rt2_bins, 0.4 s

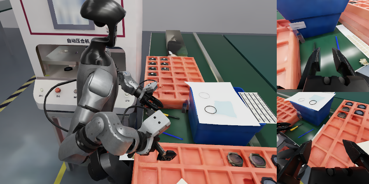R 168 -284 182, 76 31 -58, 34 -94 -5, 80. L 239 7 77, 73 -52 -44, -58 -82 2, 30. Camera 33 -637 606, 14 82 -55, 99 -16 0

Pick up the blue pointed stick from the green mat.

0 128 128 128 128 128 128 0 118 110 112 136 138 117 159
